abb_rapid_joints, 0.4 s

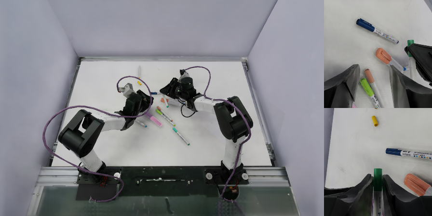R joints 27 113 64 25 -14 46, 440 -3 99, 67 62 -39, 17 -65 -74, 11. L joints -32 96 39 30 -15 -59, 384 84 82, 87 -24 -43, 16 -69 70, 47. Camera -164 13 954, 50 -1 -87, 0 -100 1
T_ROB_R: MoveAbsJ [27.1,112.6,63.5,24.9,-13.7,46.1], vmax, fine, tool0;
T_ROB_R: g_MoveTo 11.5;
T_ROB_L: MoveAbsJ [-32.3,96.4,39.4,29.7,-14.8,-58.9], vmax, fine, tool0;
T_ROB_L: g_MoveTo 46.7;

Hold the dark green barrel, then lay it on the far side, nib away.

T_ROB_R: MoveAbsJ [26.4,115.4,63.0,34.7,-13.9,57.6], vmax, fine, tool0;
T_ROB_R: g_MoveTo 0.0;
T_ROB_L: MoveAbsJ [-38.3,91.6,33.9,39.1,-21.2,-70.0], vmax, fine, tool0;
T_ROB_L: g_MoveTo 46.9;
